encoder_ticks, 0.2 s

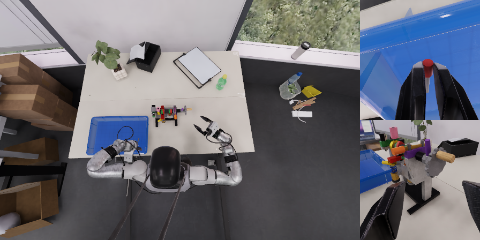R joints 5 -73 -4 -15 70 -4 42, 283 -154 195, 60 80 -7, 80 -60 0, 59. L joints -77 109 -92 -40 56 -45 -33, 156 224 47, 19 -2 -98, 19 98 1, 10. Camera 19 -43 1053, 30 0 -95, 3 -100 1
2109,1222,2006,1873,2843,2007,2523,59,1177,3293,1005,1594,2687,1540,1674,10

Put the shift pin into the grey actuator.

2109,1222,2006,1873,2843,2007,2523,60,1175,3293,1009,1597,2678,1538,1673,0
